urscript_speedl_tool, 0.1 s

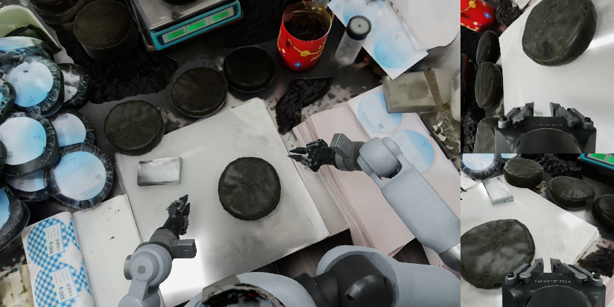R 182 1130 386, -61 74 29, 42 -2 91, 13. L -127 1165 250, 20 70 69, 14 68 -72, 28. Camera 1277, 0 95 32, 100 0 0

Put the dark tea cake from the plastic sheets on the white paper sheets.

speedl(in_tool([-0.009, -0.006, 0.059, 0.26, -0.17, -0.28]), a=5) # right
rq_move(255) # right
speedl(in_tool([0.136, 0.045, -0.014, -0.33, 0.23, -0.20]), a=5) # left
rq_move(215) # left
